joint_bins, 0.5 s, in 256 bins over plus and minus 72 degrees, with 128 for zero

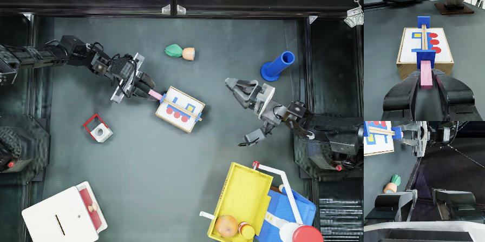R joints -17 -20 67 24 -35 -107, 159 -142 176, 50 83 -25, 12 21 97, 21. L joints 48 29 30 87 -70 -34, 156 51 50, -46 -84 -28, -88 47 5, 14. Camera -7 3 835, 11 -4 -99, -1 -100 4

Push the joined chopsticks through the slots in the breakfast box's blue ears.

128 128 128 128 128 128 86 128 128 128 128 128 128 11
